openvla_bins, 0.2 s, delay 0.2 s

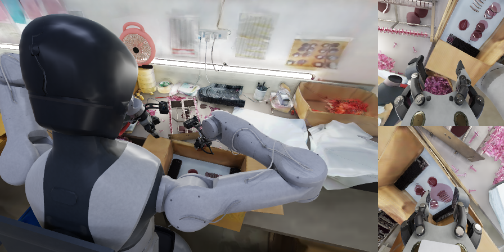R 58 98 880, -22 43 87, 80 -44 42, 55. L -162 22 862, 40 56 72, 24 70 -67, 73. Camera 935, 0 -70 -71

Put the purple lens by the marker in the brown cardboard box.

120 143 127 128 108 108 32 128 128 128 128 128 128 156
